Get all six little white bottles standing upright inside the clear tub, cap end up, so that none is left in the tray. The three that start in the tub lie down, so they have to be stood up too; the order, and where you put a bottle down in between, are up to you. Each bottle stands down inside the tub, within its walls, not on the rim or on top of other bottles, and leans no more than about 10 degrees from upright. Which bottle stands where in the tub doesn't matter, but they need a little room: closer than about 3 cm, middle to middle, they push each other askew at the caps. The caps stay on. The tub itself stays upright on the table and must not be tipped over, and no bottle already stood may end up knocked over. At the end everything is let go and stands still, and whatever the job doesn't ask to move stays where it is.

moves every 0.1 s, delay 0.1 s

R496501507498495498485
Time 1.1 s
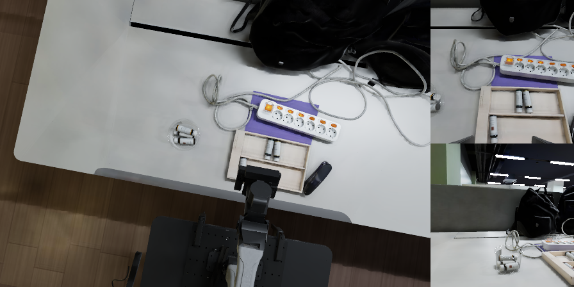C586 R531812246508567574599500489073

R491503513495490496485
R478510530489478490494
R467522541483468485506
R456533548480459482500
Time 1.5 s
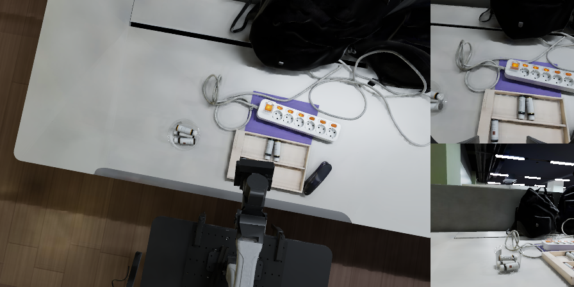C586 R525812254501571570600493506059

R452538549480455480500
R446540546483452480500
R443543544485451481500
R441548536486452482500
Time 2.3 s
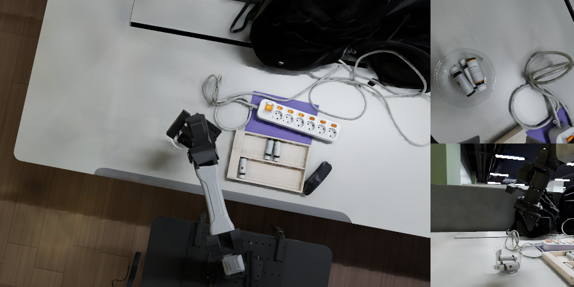C586 R489836279481592536552478583059

R468537506493474492500
R484523501495484495500
R493515500496491497500
R498512498496495499500
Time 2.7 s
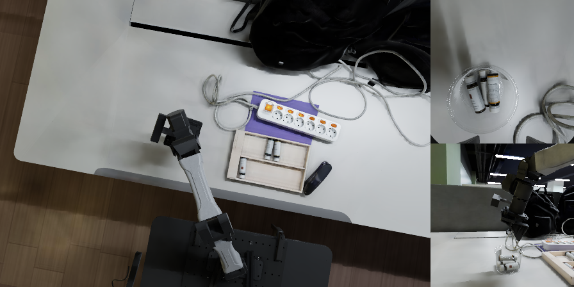C586 R478843281480594527527479594059

R499514498496496499500
R499516496495497499500
R499516496495497499500
R499514496496498499500
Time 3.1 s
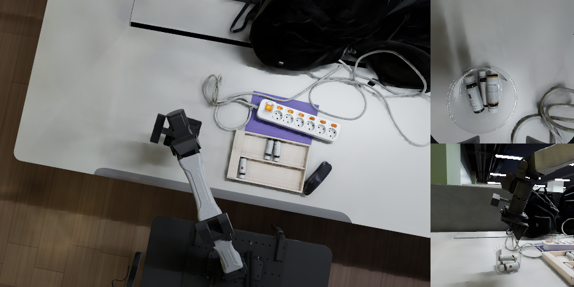C586 R478845281480595525525480595059

R499509498
R500504498
R501502498
R501502498
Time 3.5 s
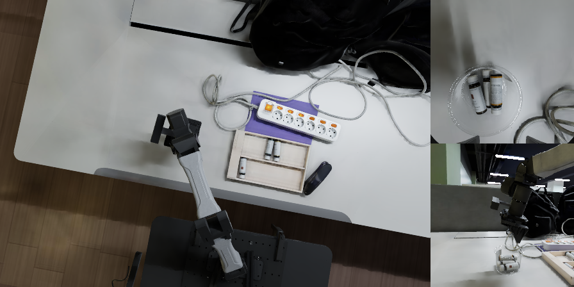C586 R478846281480595524524481595059

R501502498
R501502498
R501502498
R501502498
R501502498
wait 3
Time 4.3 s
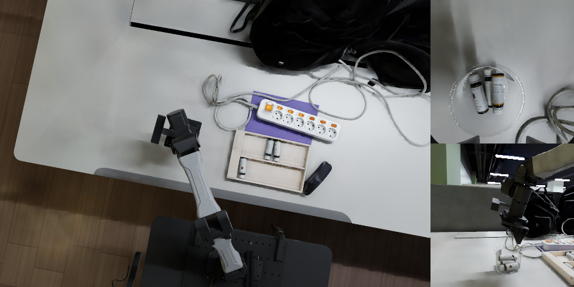C586 R478847280480595523524482595059

hold
R495504502499500503477
R490510504499500505477
R482524507497500509490
R475538510495499511508
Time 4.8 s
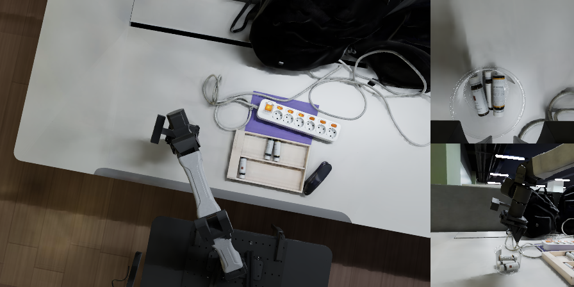C586 R476848282476594523523482596037

R477548508493499510500
R481547508493500508500
R486533507496501506500
R489522508499501505500
